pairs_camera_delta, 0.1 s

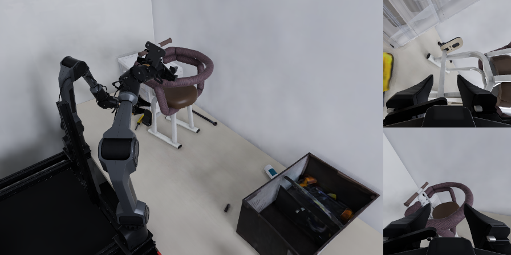R -96 -240 1064, 41 -38 83, 85 49 -19, 75. L -241 -106 1494, 89 13 43, 43 -54 -73, 53. Camera 953, 0 -79 -61

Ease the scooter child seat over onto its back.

R: position x=-4 y=-26 z=+3 rotation rx=+1.4 ry=+1.4 rz=-0.2 grip=-1 | L: position x=+10 y=+1 z=+9 rotation rx=-2.5 ry=+2.4 rz=-1.2 grip=-1
